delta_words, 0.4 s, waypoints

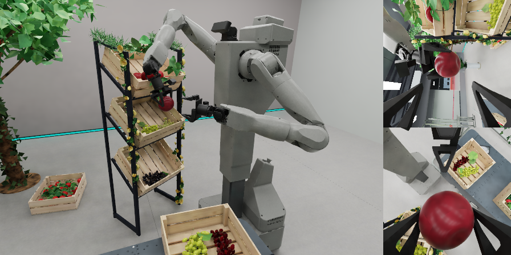R -137 309 1231, 42 88 -22, -45 -1 -89, 83. L -41 315 1186, -89 -4 46, -3 100 3, 89. Camera 1466, 0 34 94, 100 0 0

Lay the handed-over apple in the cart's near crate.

R right 1 down 4 away 4 tipaway 1 close 15 L left 1 up 1 near 2 tipaway 0 close 1
